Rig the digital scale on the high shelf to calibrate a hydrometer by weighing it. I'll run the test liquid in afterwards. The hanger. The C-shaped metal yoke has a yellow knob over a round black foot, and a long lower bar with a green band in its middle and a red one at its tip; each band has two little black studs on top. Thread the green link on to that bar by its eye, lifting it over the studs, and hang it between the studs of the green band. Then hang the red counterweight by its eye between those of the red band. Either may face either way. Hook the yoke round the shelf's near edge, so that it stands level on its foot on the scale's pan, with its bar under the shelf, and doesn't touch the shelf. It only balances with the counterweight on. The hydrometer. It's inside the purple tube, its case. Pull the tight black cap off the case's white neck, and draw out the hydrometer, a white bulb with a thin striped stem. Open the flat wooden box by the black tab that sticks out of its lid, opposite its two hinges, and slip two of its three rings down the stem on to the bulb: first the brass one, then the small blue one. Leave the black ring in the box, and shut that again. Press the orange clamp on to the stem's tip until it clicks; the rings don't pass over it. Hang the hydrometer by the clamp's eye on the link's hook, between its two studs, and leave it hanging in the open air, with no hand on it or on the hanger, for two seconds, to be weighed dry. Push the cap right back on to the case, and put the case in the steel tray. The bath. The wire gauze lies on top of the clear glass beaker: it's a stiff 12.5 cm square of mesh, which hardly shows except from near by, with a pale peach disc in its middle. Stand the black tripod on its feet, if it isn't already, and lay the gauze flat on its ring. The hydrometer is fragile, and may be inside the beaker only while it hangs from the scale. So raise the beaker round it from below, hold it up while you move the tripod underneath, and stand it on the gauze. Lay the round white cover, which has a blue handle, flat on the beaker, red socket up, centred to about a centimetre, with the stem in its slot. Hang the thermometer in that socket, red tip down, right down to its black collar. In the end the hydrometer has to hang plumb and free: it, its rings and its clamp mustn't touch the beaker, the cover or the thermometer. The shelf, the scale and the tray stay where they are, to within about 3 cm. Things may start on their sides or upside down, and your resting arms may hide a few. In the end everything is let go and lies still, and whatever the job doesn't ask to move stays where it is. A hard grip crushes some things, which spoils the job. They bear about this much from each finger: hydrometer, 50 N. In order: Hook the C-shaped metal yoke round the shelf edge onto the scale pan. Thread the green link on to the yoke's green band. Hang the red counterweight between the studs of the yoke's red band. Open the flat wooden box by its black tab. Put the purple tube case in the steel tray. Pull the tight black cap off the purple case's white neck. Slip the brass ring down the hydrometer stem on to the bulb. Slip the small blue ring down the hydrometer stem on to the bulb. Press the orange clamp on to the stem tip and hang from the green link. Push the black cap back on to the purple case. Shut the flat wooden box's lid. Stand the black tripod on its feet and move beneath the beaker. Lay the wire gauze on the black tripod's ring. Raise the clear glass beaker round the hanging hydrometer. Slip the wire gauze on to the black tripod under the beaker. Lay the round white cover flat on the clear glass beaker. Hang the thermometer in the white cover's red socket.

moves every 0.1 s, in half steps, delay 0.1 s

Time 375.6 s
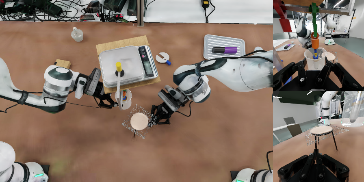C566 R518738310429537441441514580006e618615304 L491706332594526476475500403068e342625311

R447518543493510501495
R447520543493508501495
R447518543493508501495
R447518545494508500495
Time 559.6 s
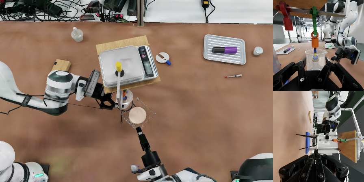C566 R505722303461498592498400497002e578613234 L492706332596513476475500403068e334642316

R513498502492502497498
R513498502492502497498
R513498502492502497498
R513498502493502498498
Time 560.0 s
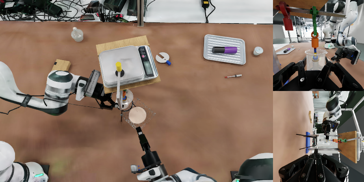C566 R505722303461499592497400497002e578613234 L492706332596513476475500403068e334642316

R513498502493502498498
R514498501493502498498
R514498501493502498498
R514498501493502498498
R514498501493502498498
R514496501493502498498
R514496501493502498498
R514496501
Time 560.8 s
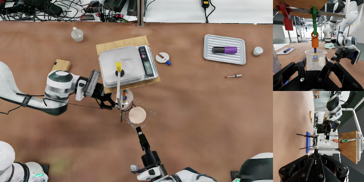C566 R505722303461500592497400498002e578613234 L492706332596513476475500403068e334642316

R514498501
R514498501
R514498501
R514498501
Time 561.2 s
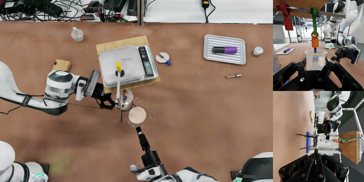C566 R505722303461501592496400500002e579612234 L492706332596513476475500403068e334642316

R515498503
R515498503
R514496504 L500498503
R513496502 L499498508
R510496499 L499498514
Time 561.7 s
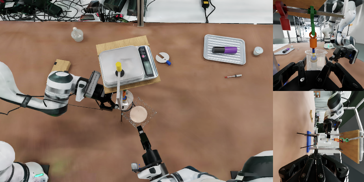C566 R506722305462502593496400500002e579611235 L492706330596513474474500403068e334642316

R509496495 L497498518
R508496494 L497498518
R508496494 L497498518
R507496496 L497498518
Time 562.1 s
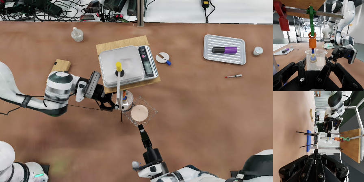C566 R507722306463502593496400501002e580611235 L492705330596513474474500403068e334642316

R507496496 L497498518
R507496496 L496498520
R506496495 L497498518
R505496493 L499498517499498498490
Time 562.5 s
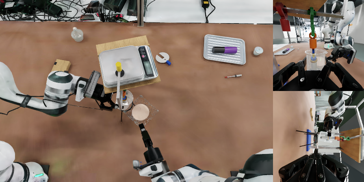C566 R508722307464502593495400500002e580611236 L492705330596513475474500403068e333642315

R503496492 L500500513
R502496490 L502500509499500496490
R501496489 L502500509498500494490
R501496489 L502500509498500491490
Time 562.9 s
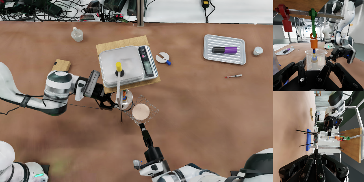C566 R509722308463502593495400500002e580611236 L492705331596512475475500403068e333642315

R501498492 L502502512498498491490
R501500492 L502502512498498491490
R500502494 L503502510498498488490
R499502496 L503500510498498488490e484554509
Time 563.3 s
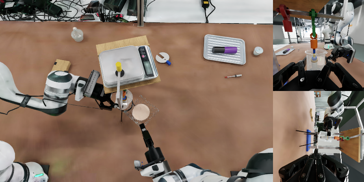C566 R509721307462503593495400501002e581610236 L492705331596511475474500403068e333642315

R499502496 L505500512498498486490e484560509
R499502496 L505500512498498486490
L505502512498498486490
L505502509498498486490
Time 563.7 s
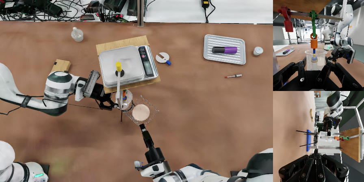C566 R509722307462503592496400501002e581610236 L492704331596509475474500403068e332645316

L505502509498498486490
L505502509500498487490
L505502509501498486490
L505502509501498486490e485564505
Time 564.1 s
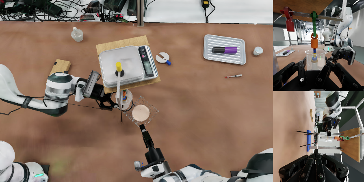C566 R509722306462503592496400501002e581610236 L492704331597505475475499403068e331648316

L504502507501498486490e483566504
L504502507498498486490
L503502510498498486490
L505502509497498487490
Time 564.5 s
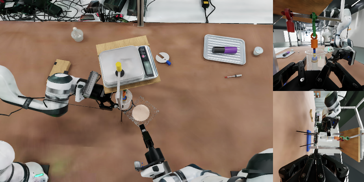C566 R509722306462503592496400501002e581610236 L492704331597502475475500403068e329652316

L505502509498498486490
L505504506500498487490
L505504506500498487490
L504504505501498489490
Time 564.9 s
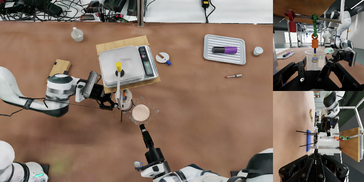C566 R509721306462502592496400501002e581610236 L492704332597499475475500403068e329655316

L504504505501498489490
L504504505501500492490
L504506505501500492490
L504506505502500493490e496538501
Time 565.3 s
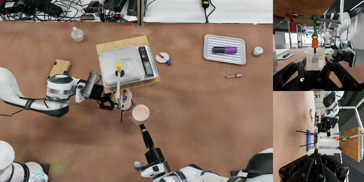C566 R509721306462502592496400501002e581610236 L492704332597497475475500403068e328657316

L504506505500498494490e496538501
L504506505500498494490
L504506505
L504508505
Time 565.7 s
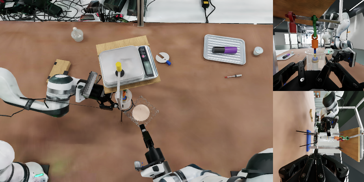C566 R509722306462502592496400501002e581610236 L492704332597496475475501403068e328657316

L504508505
L504508505
L504508505
L504506505
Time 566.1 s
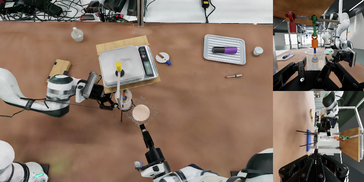C566 R509722306462502592496400501002e581610236 L492704332597496475475502403068e328659316

L504504505
hold
hold
hold
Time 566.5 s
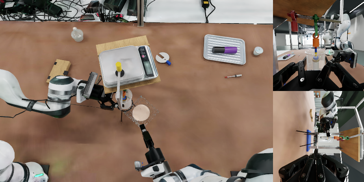C566 R509722306462502592496400501002e581610236 L493704332597493476476500403068e328662316

hold
hold
hold
hold
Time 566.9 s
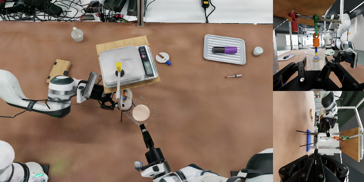C566 R509722306462502592496400501002e581610236 L493704333597493476476501403068e328663316

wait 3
R497500503
hold
R495500504
R494500505 L499500496
R492500509 L499500496
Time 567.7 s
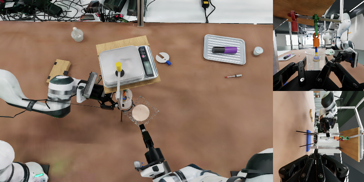C566 R509721306462502592496400501002e581610236 L493704333597494476476502403068e328662316

R491502511 L500500494
R490502513 L500500494
R489504515 L502500496
R486504514 L502498496
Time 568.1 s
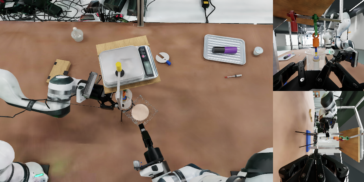C566 R508721307462502593497400501002e580610236 L492705333597495476476502403068e328661316

R486506514
R485506513
R483506514
R483506514
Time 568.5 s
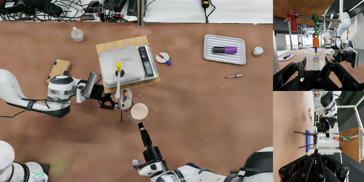C566 R507721308463501593498400501002e580611237 L492704333597495476476502403068e328661316

R482506516
R482506516
R482506516500496494498
R480506514500496494498
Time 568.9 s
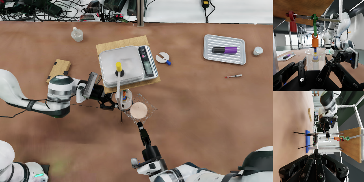C566 R506721309464501593499400501002e579611237 L492704332597495475476502403068e328661316

R480506514500496494498
R480506514500496494498
R482506513499496493498
R485506510499496493498
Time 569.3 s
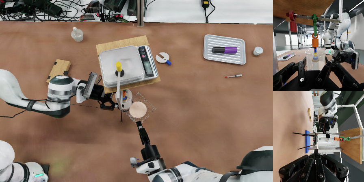C566 R505721310464500593499400500002e579612237 L492704332597495476476502403068e328661316

R487506509499496493498
R488506508499494493498
R488506508499494493498
R488506508499496493498
R489506509499496493498
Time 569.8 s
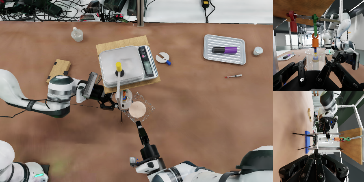C566 R504721310464501593499400500002e578612237 L492704332597494476476502403068e328661316

R491506508499496493498
R491506508499496493498
R491506508499496493498
R491506508499496493498
R491506508499496493498
R491504508500496494498
R494502505
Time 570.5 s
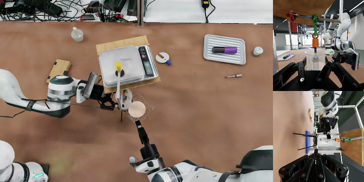C566 R504722311463501593498400501002e578612238 L492704332597494476476501403068e328661316

R496500501
R496500498
R496500498
R496500498
hold
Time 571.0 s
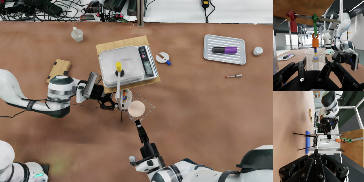C566 R503722311462502592497400500002e578612238 L492704332597495476476501403068e328661316

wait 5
R498500501
R495500504
R492500506
R491500508
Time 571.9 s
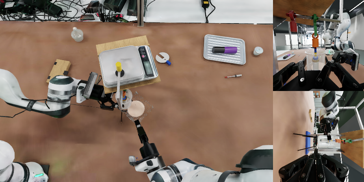C566 R503722311462502592497400500002e578612238 L493704332597495476476501403068e328661316

R489500509
R489500509
R488500510
R489502512
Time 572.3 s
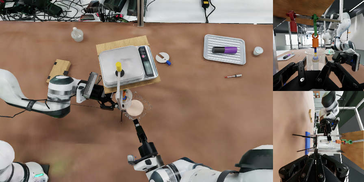C566 R501721312461501592497400500002e578613238 L493704332597495476476501403068e328661316

R489502512
R489502512
R489502512
R489502512
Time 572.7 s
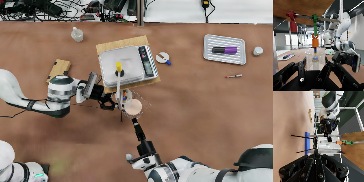C566 R499721314461501592497400500002e577613238 L493704332597495476476501403068e328661316

R489502512
R489502512
R489502512
R488502510
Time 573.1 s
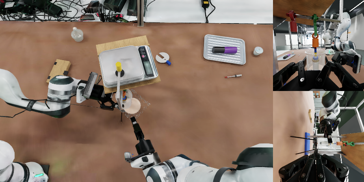C566 R498721315461501592497400500002e576614239 L493704332597495476476501403068e328661316

R487502509
R485502507
R484502506
R484502506
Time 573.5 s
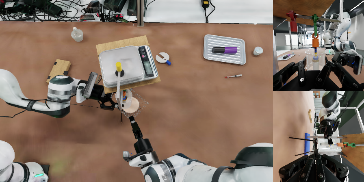C566 R496722316461501592497400500002e576615239 L492704332597495476476501403068e328661316

R485502505
R485502505
R485502505
R485502505
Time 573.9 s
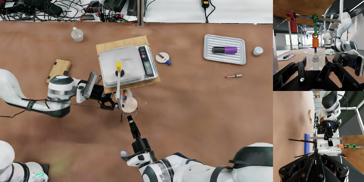C566 R494722317461501592497400500002e575616240 L493704332597495476476501403068e328661316

R484502506
R484504506
R484504506
R485504505
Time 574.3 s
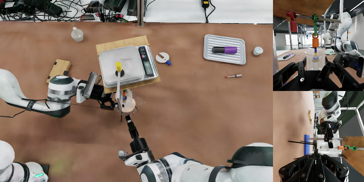C566 R492722317461501592497400500002e574616240 L493704332597495476476501403068e328661316

R488502505
R490502503
R493502504
R495502504
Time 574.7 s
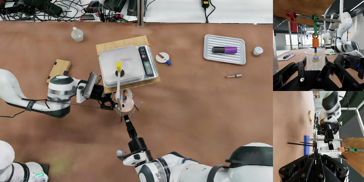C566 R490722317461501592497400500002e574617240 L493704332597495476476501403068e328661316

hold
hold
hold
hold
hold
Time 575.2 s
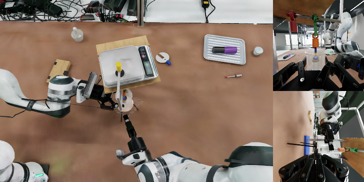C566 R489722318461501592497400500002e573618240 L493704332597495476476501403068e328661316

hold
hold
hold
R500502497499500498520
R500502497499500498520
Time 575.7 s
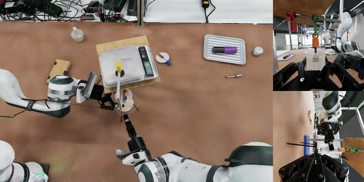C566 R489722318462501592497400500002e573618240 L493704332597495476476501403068e328661316

R500500497500502500520
R502500499500502500506
hold
hold
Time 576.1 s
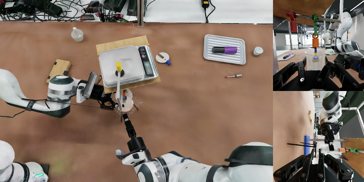C566 R489722318461502592496400500022e573618240 L493704332597495476476501403068e328661316

R504500499
R504500499
R504500499
R504500499
R504500499
R505500496
R506500495
R510500487
R513498481
R518498474
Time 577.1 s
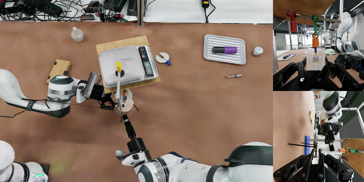C566 R489722317461502592496400501023e573618240 L493704332597495476476501403068e328661316

R524496472
R528496468
R531494466
R540492463
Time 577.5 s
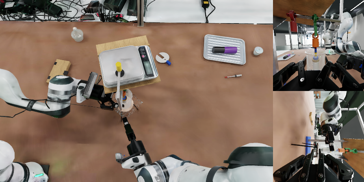C566 R489723314461503592496400502023e573618240 L493704332597495476476501403068e328661316

R546488458
R555484456
R559480458
R557476462
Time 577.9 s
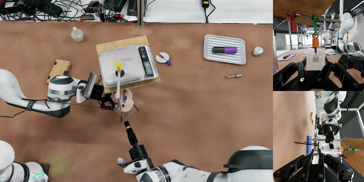C566 R491725309462503592495400501023e574618238 L493704332597495476476501403068e328661316

R556472468
R553470473
R550470476498502507500
R547472478498502507500
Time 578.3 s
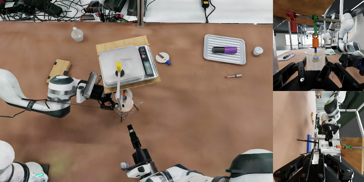C566 R495724305462502592494400500023e575616236 L493704332597495476476501403068e328661316

R546474480498502507500
R544474478498500507500
R544476478498500507500
R541476481498502507500
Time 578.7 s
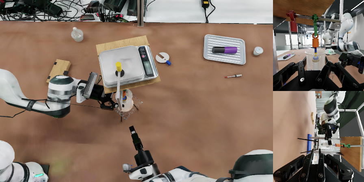C566 R497724304461503592493400500023e576615236 L493704332597495476476501403068e328661316

R538476486498502507500
R532476488498502507500
R531476490499502508500
R531476490499502508500
